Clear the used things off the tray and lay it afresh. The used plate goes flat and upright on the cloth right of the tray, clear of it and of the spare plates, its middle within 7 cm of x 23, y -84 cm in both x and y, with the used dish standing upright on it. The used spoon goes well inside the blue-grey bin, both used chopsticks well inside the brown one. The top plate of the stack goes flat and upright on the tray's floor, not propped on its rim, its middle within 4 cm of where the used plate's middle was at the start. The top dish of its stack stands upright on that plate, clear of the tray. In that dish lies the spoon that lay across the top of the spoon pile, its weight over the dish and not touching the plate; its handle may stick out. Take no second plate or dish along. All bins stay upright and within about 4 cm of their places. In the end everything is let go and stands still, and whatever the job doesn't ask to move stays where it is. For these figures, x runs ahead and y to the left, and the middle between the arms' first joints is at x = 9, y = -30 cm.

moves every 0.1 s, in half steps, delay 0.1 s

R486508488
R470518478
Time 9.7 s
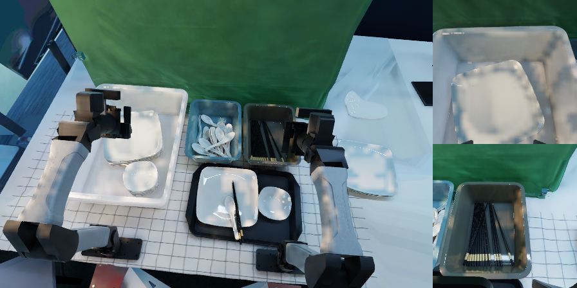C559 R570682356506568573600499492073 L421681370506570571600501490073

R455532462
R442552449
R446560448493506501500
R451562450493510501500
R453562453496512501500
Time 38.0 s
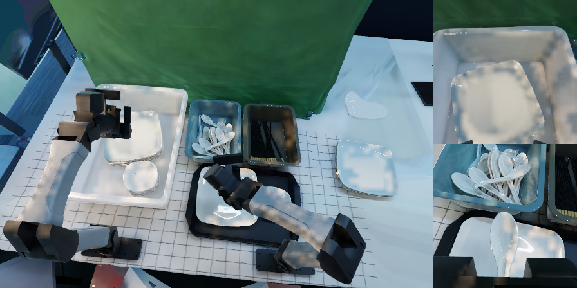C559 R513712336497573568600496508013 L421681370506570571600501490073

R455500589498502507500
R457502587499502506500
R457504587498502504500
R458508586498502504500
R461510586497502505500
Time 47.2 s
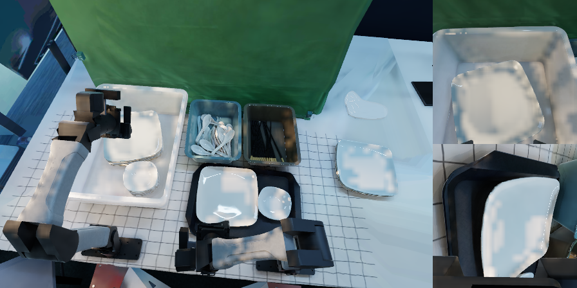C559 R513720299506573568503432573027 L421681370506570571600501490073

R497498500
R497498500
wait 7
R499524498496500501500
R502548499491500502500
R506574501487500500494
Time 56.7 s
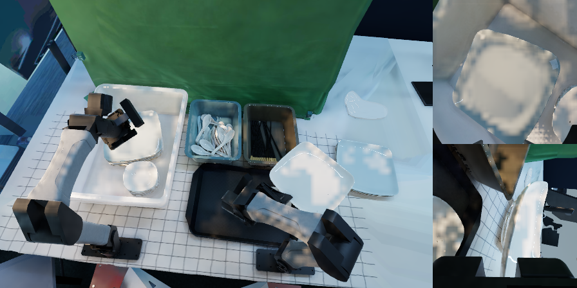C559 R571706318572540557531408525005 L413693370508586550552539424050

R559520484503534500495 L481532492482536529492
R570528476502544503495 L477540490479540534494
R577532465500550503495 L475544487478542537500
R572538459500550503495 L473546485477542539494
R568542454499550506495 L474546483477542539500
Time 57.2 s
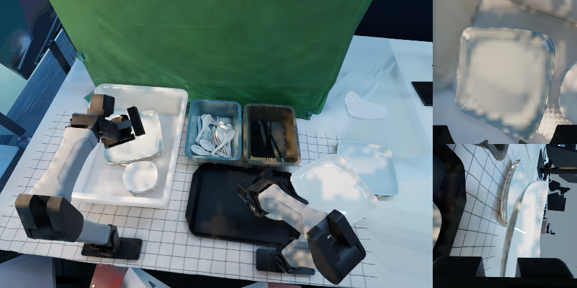C559 R584709313585540535537408516005 L410696370504589545528542414037

R565548449501552507495 L479540486479534532500
R564552445499552508495 L483534485481526525500
R556556451497550510495 L490528487485518517500
R549558456497548510495 L493526488487510513500
R537564469497534510495 L495526487486506508500
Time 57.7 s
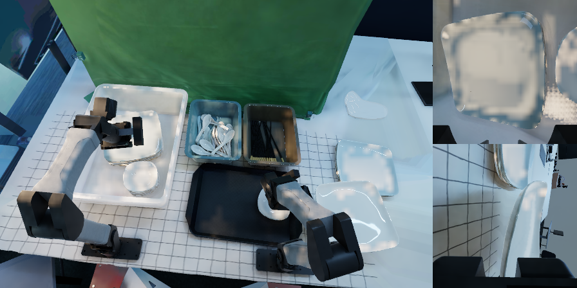C559 R597714303591542506542409501005 L408698370500591541510541409035

R530568477496522508495 L496524485488504507500
R520576484499512508495 L497524487489504506500
R515580490499508508495 L497524487489502506500
R509584495502504509495 L497520487488502504500
R507586499502504509495 L498512491492500503500
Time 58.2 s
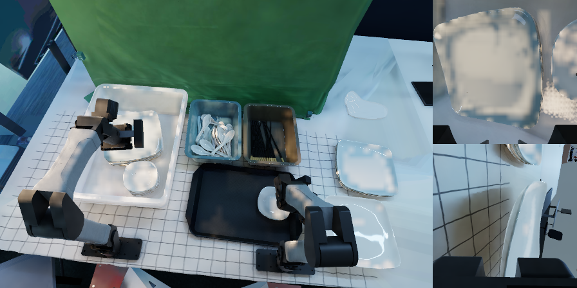C559 R602724298589545492545410498005 L408700369498592538507538408035

R504574502505504516495 L499504496
R502562503507504522495
R499552506508502527495
R497546505508500529495
R495544504508500529495
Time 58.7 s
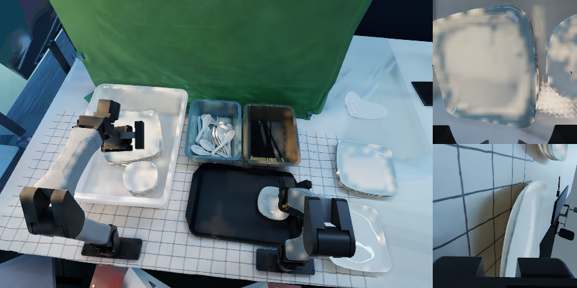C559 R604734297584554490554416497005 L407701368497593536507536407035

R495544504506500531495
R491542502505500526495
R490536503504498522496
R490528503505498516514
R494522502507500515514
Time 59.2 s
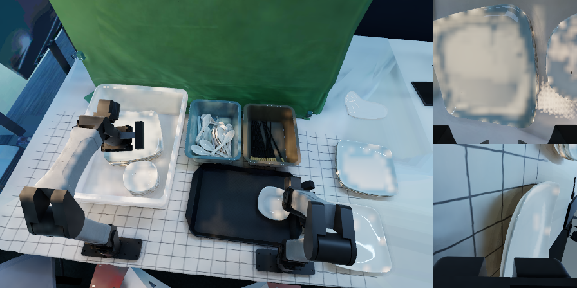C559 R604736297580560490560420497003 L407701368497593536507536407035

R494522502507502512513
R493526501507502512500
R475516504507502512500
R459502506507502512500
R442490504507504512500
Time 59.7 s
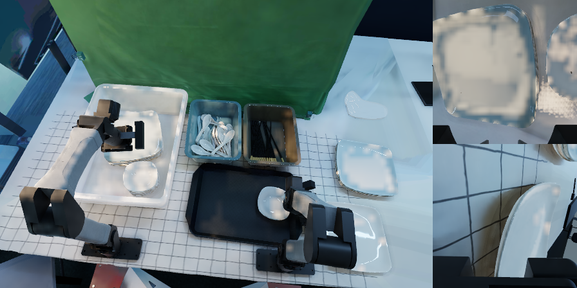C559 R603735297579560491560420498017 L407701368497593536507536407035

R432480510509506511500
R419482507508500514500
R409488500505496516500
R415498488501496517500
R410502486499498518500
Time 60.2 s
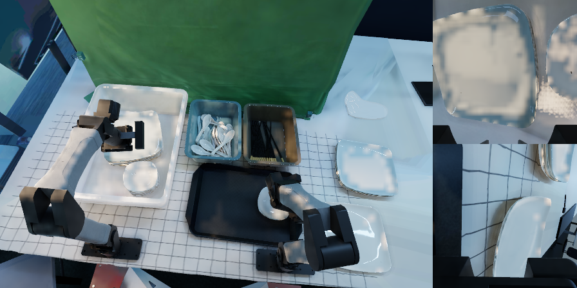C559 R591727303580559504559420505017 L407701368497593536507536407035

R405506488500498520500
R395506493498494520500
R419514485495502519500
R421514480494504518506
R417512481492502519506
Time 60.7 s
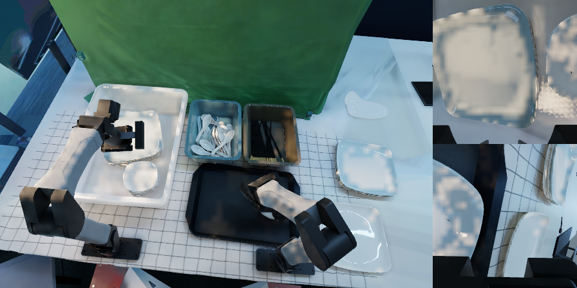C559 R578723306577561516560421512017 L407701368497593536507536407035

R400510489492494519500
R419514487494500518500
R422514482491502515500
R420512482488500514500
R403508487488494514500
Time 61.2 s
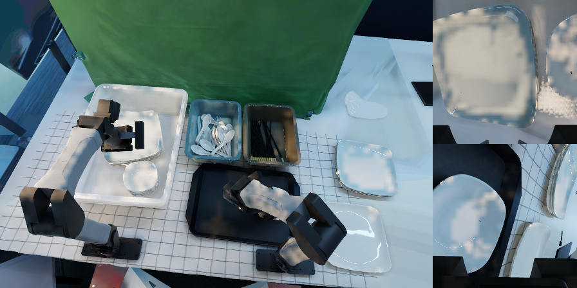C559 R564720309573563526560423520022 L407701368497593536507536407035

R422514485490500516500
R430516482490500513500
R437516478487502510500
R432514482487498510500
R434518483487500513500
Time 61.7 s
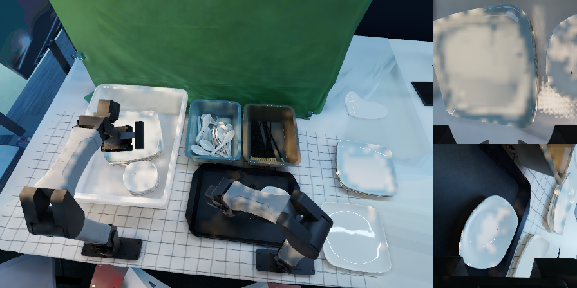C559 R549717312566565537558424529022 L407701368497593536507536407035

R447520481487504510500
R463522478486508508500
R467524478485508507505
R469524476486508508505
R464526477486506508500
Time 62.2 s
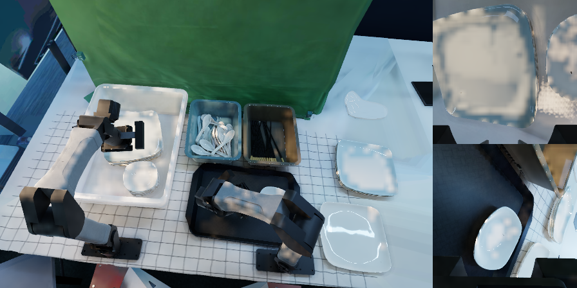C559 R544716313564566540558425532025 L407701368497593536507536407035

R464526477486506508500
R467526478486506508500
R467526478486508508500
R471528477486508508500
R477530477485510507500
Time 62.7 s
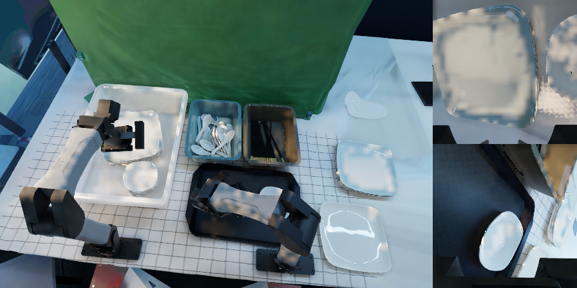C559 R540715314562566542557425533027 L407701368497593536507536407035

R481532476485510507500
R483532475485512507500
R483530475486512508500
R483530475486512508500
R486528478486510508500
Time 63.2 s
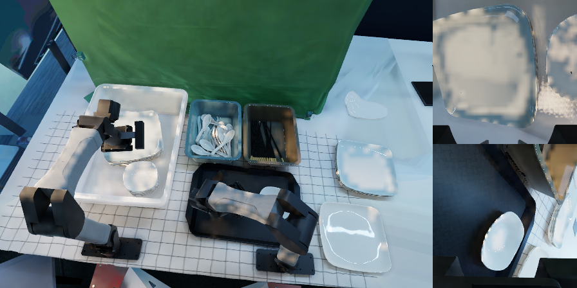C559 R539715313563566541557425534027 L407701368497593536507536407035

R486522483490508510500
R487516487495506509500
R489512493499504508500
R492508499502504506500
R494506502
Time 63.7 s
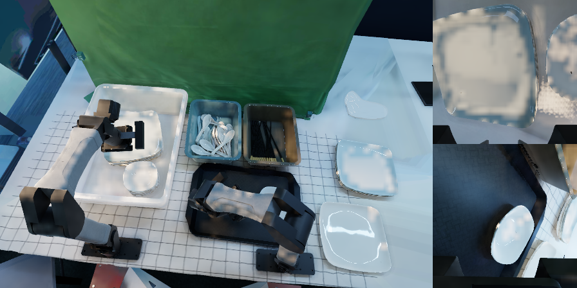C559 R538718310562570535560429537027 L407701368497593536507536407035

R497502502
hold
hold
hold
hold
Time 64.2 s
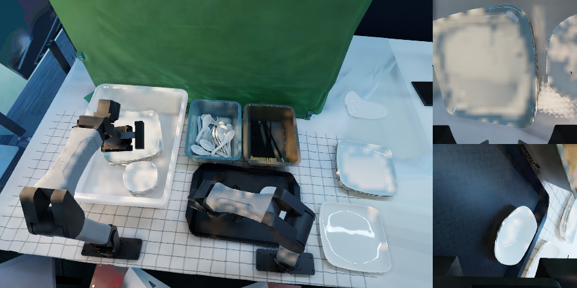C559 R537719310561571535562429535027 L407701368497593536507536407035

R512516506499496498500 L499510498499502493500
R523536510 L498522497499504486500
R541558514499492498500 L494544492496508472512
R555572515499490496500 L490566487494512464512
R552562520500490497500 L492584483493516455516
R537548527504490499500 L502588486495520451508
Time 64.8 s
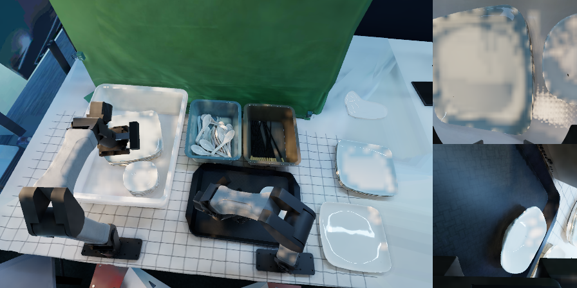C559 R543729310562571534560430538027 L404708366510594532512530405051

R523536530507490502500 L511582494499522450514
R525528529506492501500 L512580499500524452507
R531526524503492498500 L514580502499520463506
R534522521503494495500 L514576502500516474500
R530514515503494495500 L517568502502514483500
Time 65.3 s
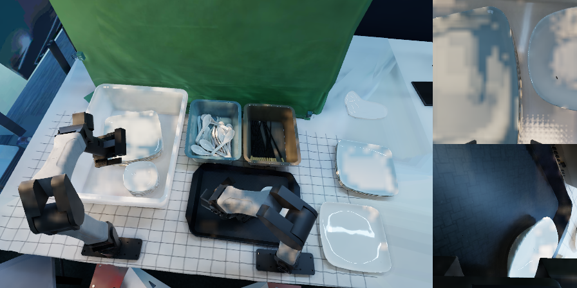C559 R546736314559573536562431538027 L404720364535590528512525404065

R521506511502494493500 L511562504503510490500
R519500508501494494500 L504554505502506493500
R521498504499496493500 L500548503
R524496501498496491488 L498544501
R524496501500498490488 L499544498
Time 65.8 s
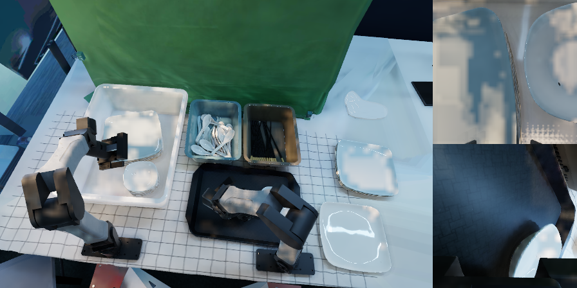C559 R546737315557573538562431538020 L405725366538588528509527404065

R520496500499498493488 L499540496
R512496499 L498536491
R507496499 L498532491
L498530491
L499530488
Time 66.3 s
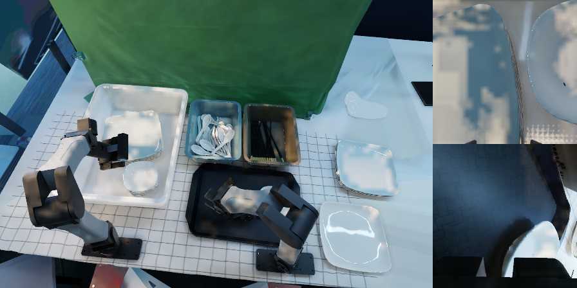C559 R549737315560570538558429539005 L405727366538588529509528404065

L499532488
R497498500501500502495 L500526487496502498494
R497500500501500502495 L501514492499502498494
L502502496502500499491
L502502486
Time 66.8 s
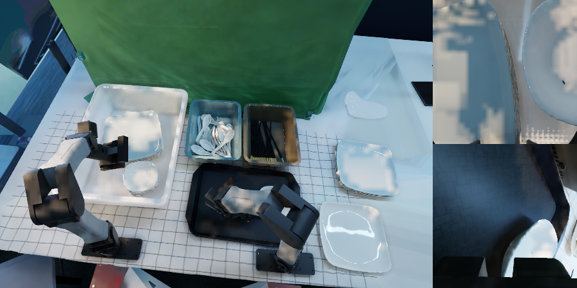C559 R549736315560570538558429539003 L405730366540587528509527404057

R497486500 L502500486497500500490
R497472500 L503500478
R500460500 L503500475494498499490
R503450500 L503500472493498501494
R511436504498506497497 L502498470493498501489
